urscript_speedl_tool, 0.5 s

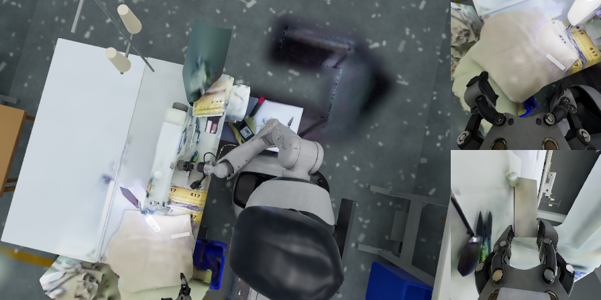R -242 1160 -15, -96 27 10, -28 -96 -6, 48. L -245 1025 -570, -65 60 46, 58 -1 82, 121. Camera 1221, 0 100 6, 100 0 0

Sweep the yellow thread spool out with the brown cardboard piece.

speedl(in_tool([0.032, -0.003, -0.028, -0.05, 0.39, -0.09]), a=5) # right
rq_move(248) # right
speedl(in_tool([0.000, 0.000, 0.000, 0.00, 0.00, 0.00]), a=5) # left
rq_move(0) # left
